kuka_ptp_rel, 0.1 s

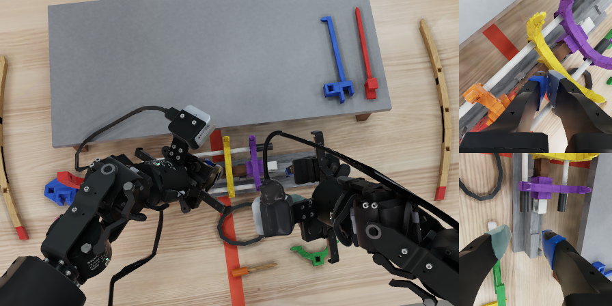R joints 14 39 -45 102 -8 36 -26, 266 -90 105, 40 32 -86, 90 5 43, 32. L joints -32 -22 55 65 -55 -15 37, 307 11 69, 21 -60 -77, -65 -68 35, 0. Camera 130 14 824, 26 -3 -97, -12 -99 0

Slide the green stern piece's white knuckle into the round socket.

R: PTP_REL {A1 2.92, A2 0.66, A3 -3.00, A4 0.12, A5 3.93, A6 -0.02, A7 -5.44}
R: GRIP(26.7)
L: PTP_REL {A1 0.00, A2 0.00, A3 0.00, A4 -0.14, A5 0.00, A6 -0.21, A7 -0.15}
